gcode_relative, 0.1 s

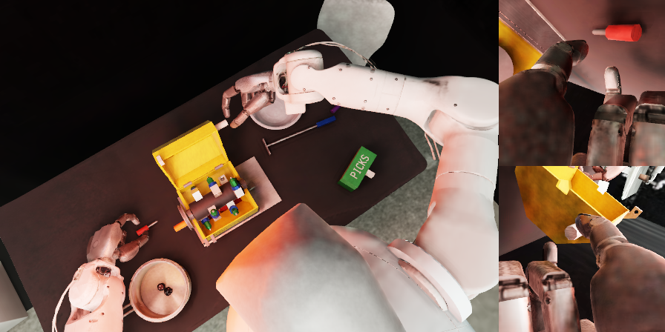R 491 -136 228, -19 74 -64, -84 21 50, 32, tips -54 -72 197, -51 -115 198, -28 -77 96, -8 -81 89, 10 -88 81. L 452 223 47, 1 -54 -84, 99 11 -6, 29, tips -53 74 195, -51 111 195, -29 79 95, -10 81 92, 9 87 81. Camera 188 45 1038, 22 -17 -96, -61 -79 0

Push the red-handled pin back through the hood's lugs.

T1 G91 G1 X0.0 Y0.0 Z0.0 A0.0 B0.0 C0.0 S32.4
T2 G91 G1 X0.0 Y0.4 Z0.0 A0.0 B0.0 C0.0 S31.4
